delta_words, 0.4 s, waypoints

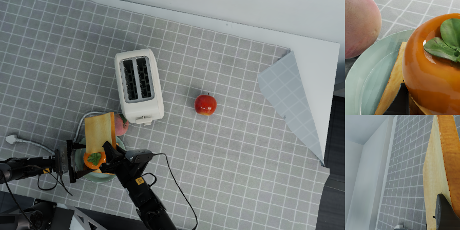R -180 731 -17, -59 33 73, 52 86 3, 11. L -277 885 -63, 91 41 12, 14 -1 -99, 71. Camera 922, 1 99 10, 100 -1 0

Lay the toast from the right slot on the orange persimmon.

R left 14 down 56 near 56 tipnear 6 cw 4 tipleft 17 close 2 L right 0 tipaway 0 close 6
